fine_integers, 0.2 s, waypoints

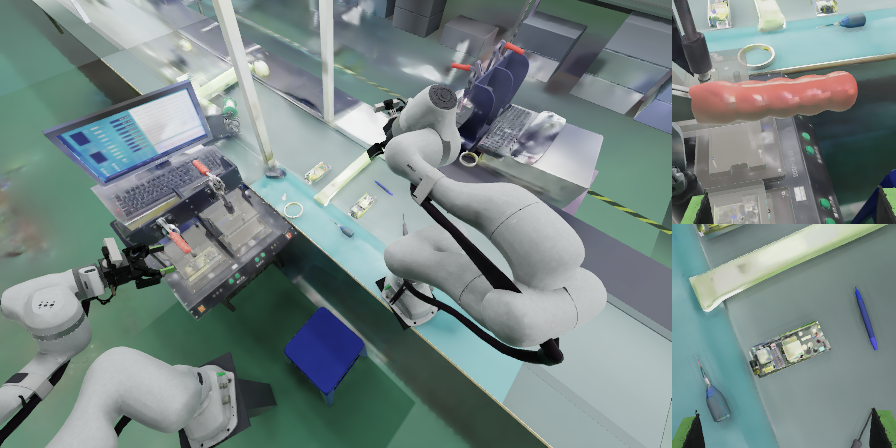R 346 -442 378, 48 1 -88, 0 -100 -2, 87. L 366 319 244, 18 -89 -42, -98 -20 0, 88. Camera -204 11 1035, 47 -24 -85, -45 -89 0
34560,-44238,37824,-30286,109,-7791,8731,36621,31895,24397,16922,-13863,10851,8760

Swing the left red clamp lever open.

34560,-44238,37825,-30285,109,-7791,8732,36651,31421,24196,17008,-13915,10757,4760
